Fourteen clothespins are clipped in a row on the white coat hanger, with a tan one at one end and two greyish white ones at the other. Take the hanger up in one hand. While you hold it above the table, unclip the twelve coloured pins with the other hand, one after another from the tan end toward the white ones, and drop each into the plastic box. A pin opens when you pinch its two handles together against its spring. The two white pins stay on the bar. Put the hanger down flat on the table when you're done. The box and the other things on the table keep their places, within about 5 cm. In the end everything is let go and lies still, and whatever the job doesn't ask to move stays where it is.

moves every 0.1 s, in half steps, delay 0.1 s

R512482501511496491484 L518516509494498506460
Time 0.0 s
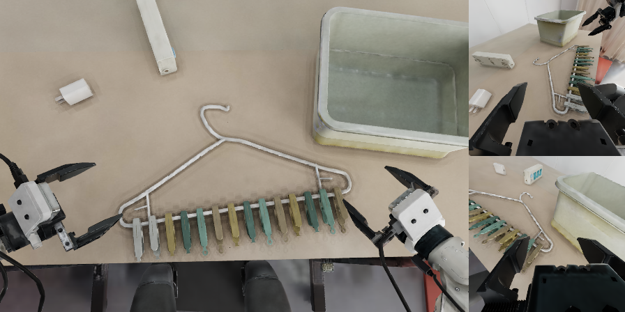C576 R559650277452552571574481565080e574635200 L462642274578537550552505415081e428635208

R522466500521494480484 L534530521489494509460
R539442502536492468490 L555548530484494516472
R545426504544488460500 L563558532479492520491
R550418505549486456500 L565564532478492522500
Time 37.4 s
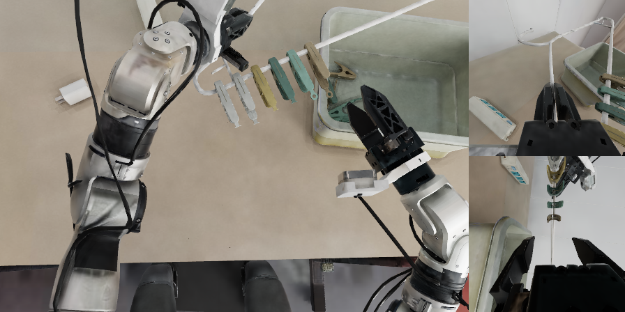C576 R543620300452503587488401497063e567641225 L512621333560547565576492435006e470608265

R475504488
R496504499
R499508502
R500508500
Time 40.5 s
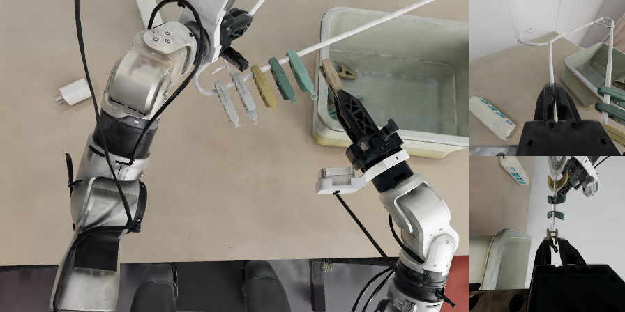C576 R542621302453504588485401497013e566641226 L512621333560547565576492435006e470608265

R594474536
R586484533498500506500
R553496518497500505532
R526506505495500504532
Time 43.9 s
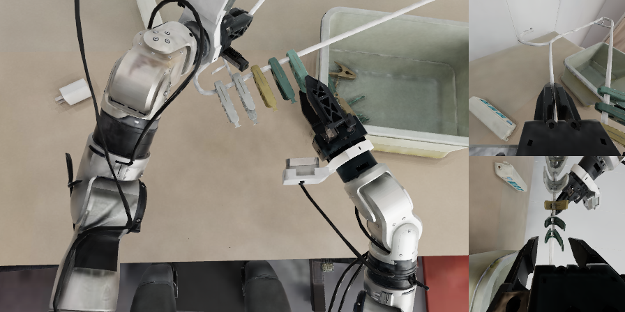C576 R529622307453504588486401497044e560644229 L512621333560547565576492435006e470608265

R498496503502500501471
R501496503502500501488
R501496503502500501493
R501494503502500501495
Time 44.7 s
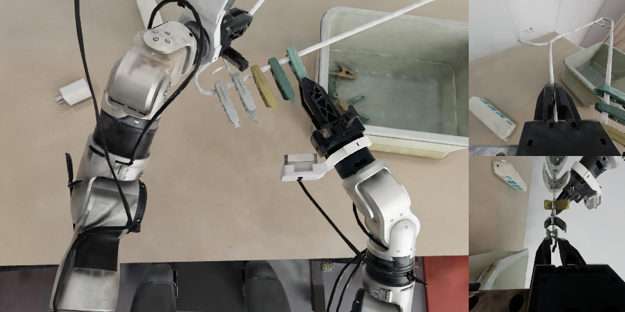C576 R529622307453503588487401496013e560644230 L512621333560547565576493435006e470608265

R548494453
R574486451
R601474486
R615466522
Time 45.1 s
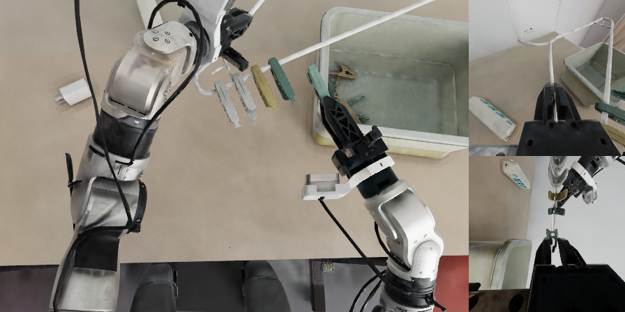C576 R538622301453505588485401497013e565642224 L512621333560547565576493435006e470608265

R617470545
R609478542500500507500
R568492524498500506532
R532504507498500503532
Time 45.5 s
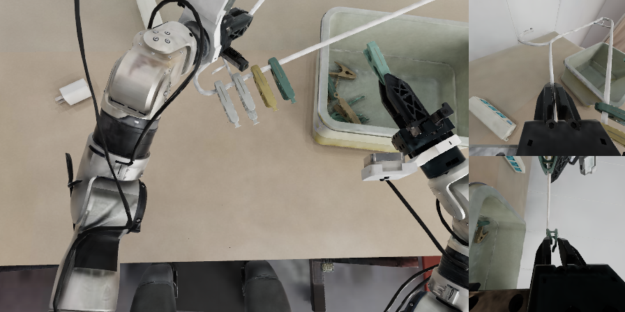C576 R556616308453503588486401495018e573632229 L512621333560547565576492435006e470608265

R507508497497500501520
R504500498
R504500498
R504498498
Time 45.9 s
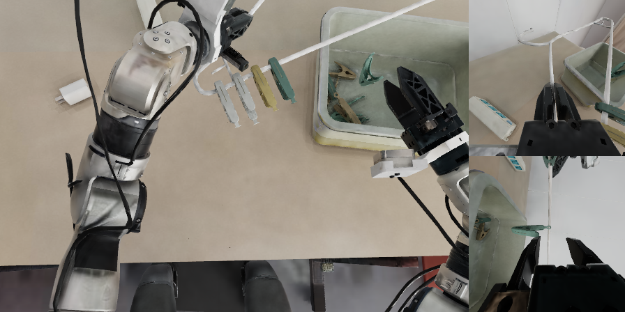C576 R558617308453503588487401497043e573630230 L512621333560547565576492435006e470608265

R504498498
R458506479500500500521
R416514460502500501521
R376512444504500501512
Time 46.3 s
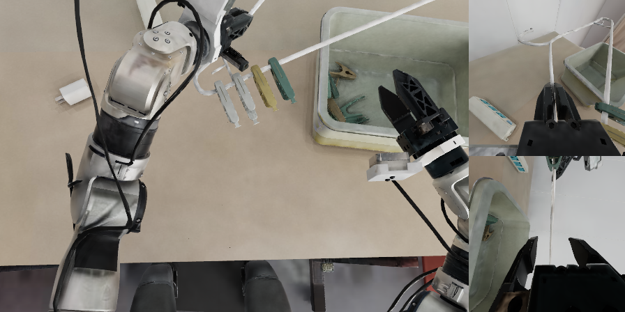C576 R555620306453506588486401499057e572633228 L512621333560547565576493435006e470608265

R367502440507500500500
R383504445507502497500
R396510454
R438508473
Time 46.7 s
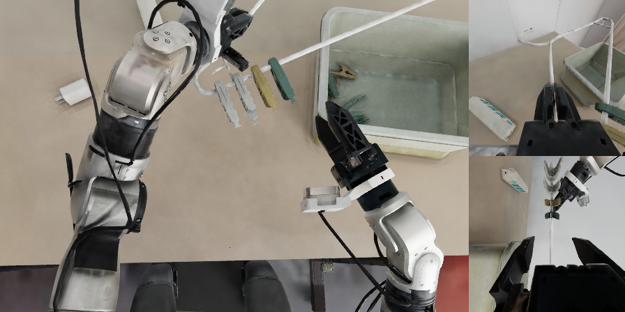C576 R534622296452502588488401496063e564645220 L512621333560547565576492435006e470608265

R470504487
R492504497
R496506499
R497506501
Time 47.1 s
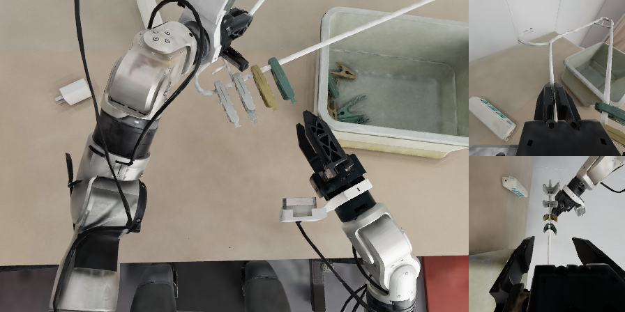C576 R528622294453502588487401495063e561647219 L512621333560547565576492435006e470608265

R497506501
R497504501
R497504501
hold
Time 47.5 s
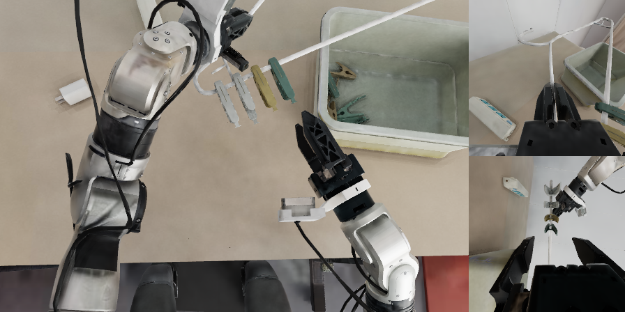C576 R528622294453502588487401495063e561647219 L512621333560547565576492435006e470608265

hold
hold
hold
R494500513
R487500527
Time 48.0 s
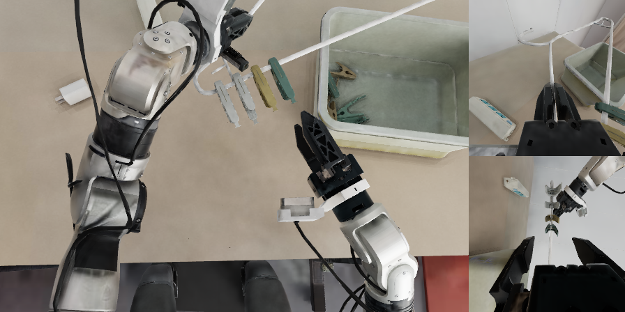C576 R528623294453502588487401496063e560647219 L512621333560547565576493435006e470608265

R480500544
R478502555
R482502548497500501485
R487504537497500501485
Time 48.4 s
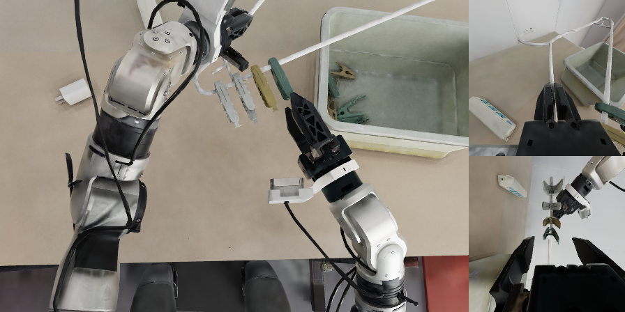C576 R524622301453502588487401495061e559647225 L512621333560547565576493435006e470608265

R494502520498500499460
R498500511500500500460
R499496504502500501471
R499496504502500501488
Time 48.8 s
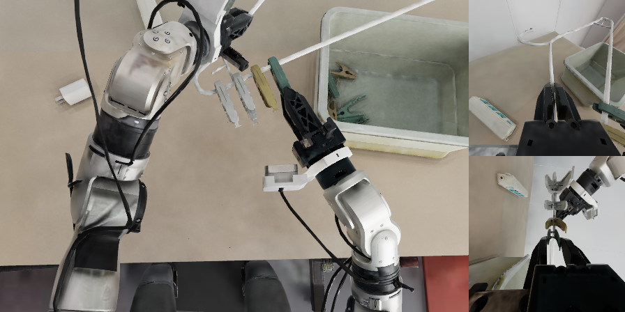C576 R523623304453504588487401497018e558646228 L512621333560547565576493435006e470608265

R501496503503500499494
R499494502503500499495
R499494502501500498495
R499496502
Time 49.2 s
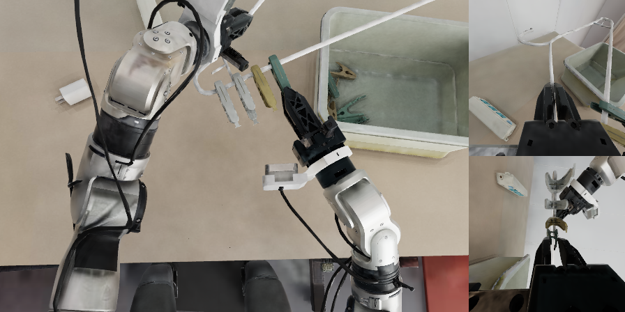C576 R523623304453503588487401496013e558646228 L512621333560547565576493435006e470608265

R507500483500500500504
R516502465
R542494449
R564486447
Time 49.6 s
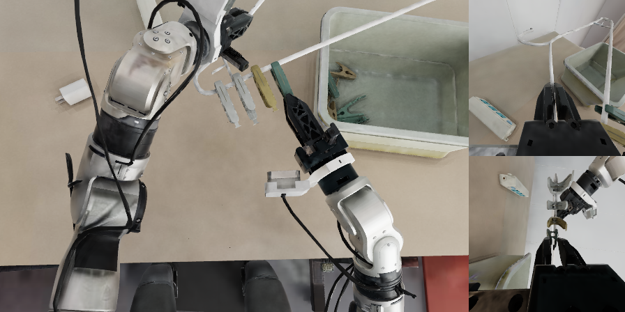C576 R525624301453504588486401497012e559646226 L512621333560547565576492435006e470608265

R587478481
R601468517
R614470545
R619472549501502506500
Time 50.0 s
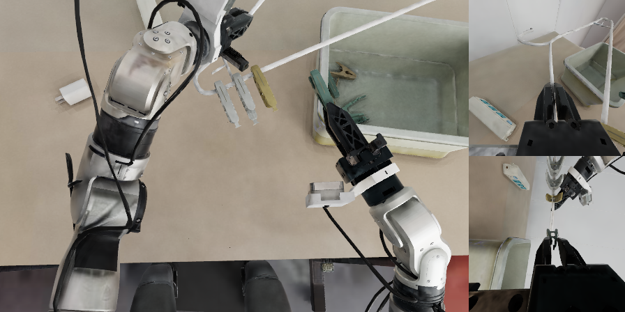C576 R539621300453504588484401496012e568641222 L512621333560547565576492435006e470608265

R608478543498502506500
R598482537498500506500
R562490520498500506533
R530502506498500503533
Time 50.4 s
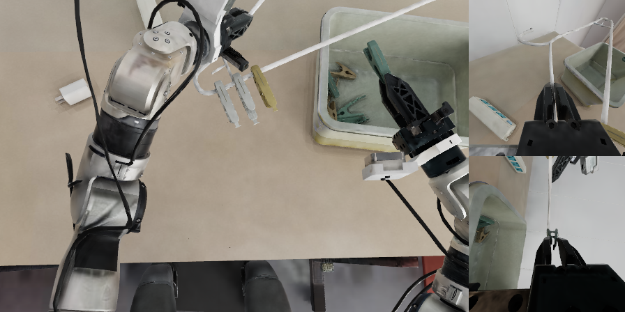C576 R557617308453504588485401496018e574630228 L512621333560547565576492435006e470608265

R508502498499500502520
R506498499
R506496499
R506494499
